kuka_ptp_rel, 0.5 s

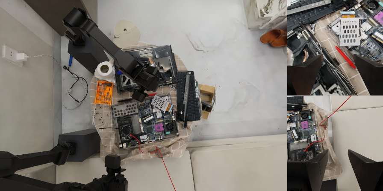R joints -17 76 66 -51 -9 -15, 314 -380 186, 50 0 -86, 0 -100 0, 41. L joints -36 123 93 -31 -5 -8, 429 12 65, 44 -22 -87, -45 -89 0, 65. Camera 394 -145 849, 0 15 -99, 100 2 0

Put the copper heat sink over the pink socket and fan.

R: GRIP(41.5)
L: PTP_REL {A1 8.27, A2 -29.53, A3 -43.89, A4 26.75, A5 -4.69, A6 -1.97}
L: GRIP(47.0)
